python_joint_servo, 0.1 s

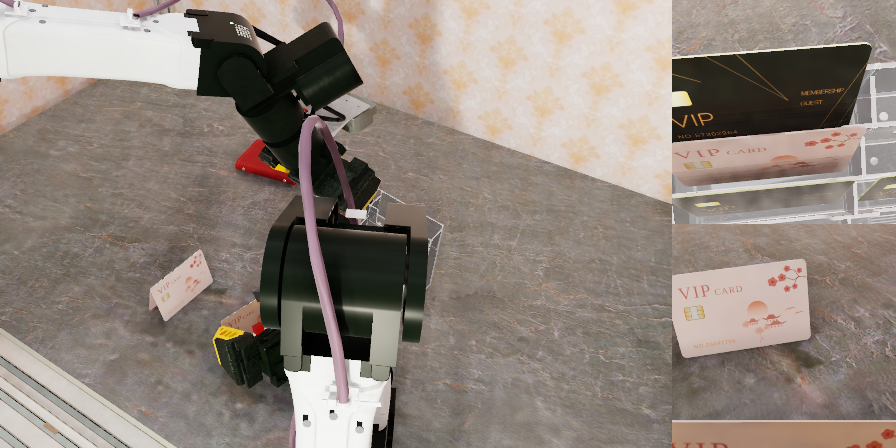R joints 25 111 19 69 -50 -14, 248 -46 46, 21 95 -25, 97 -23 -6, 85. L joints -39 126 115 -51 -11 -28, 417 -36 124, 46 -16 -87, -22 -97 6, 92. Camera -122 -392 652, 62 40 -68, 54 -84 0
right.servo_j([0.444, 1.932, 0.336, 1.209, -0.866, -0.246])
right.gripper.move(0.085)
left.servo_j([-0.675, 2.193, 1.999, -0.885, -0.199, -0.488])
left.gripper.move(0.092)

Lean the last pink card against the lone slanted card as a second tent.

right.servo_j([0.454, 1.930, 0.337, 1.245, -0.920, -0.273])
right.gripper.move(0.082)
left.servo_j([-0.673, 2.240, 2.033, -0.874, -0.262, -0.494])
left.gripper.move(0.093)
